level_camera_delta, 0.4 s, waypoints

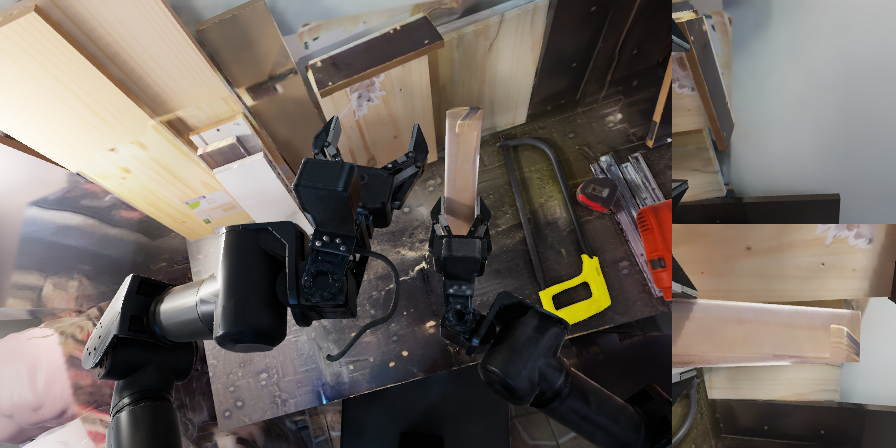R 72 664 163, 10 31 95, 99 -7 -8, 52. L -44 419 207, 21 20 96, 98 0 -22, 90. Camera 852, -21 96 20, 98 22 0

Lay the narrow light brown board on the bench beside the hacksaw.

R523536486469492502459 L440506498499497500501
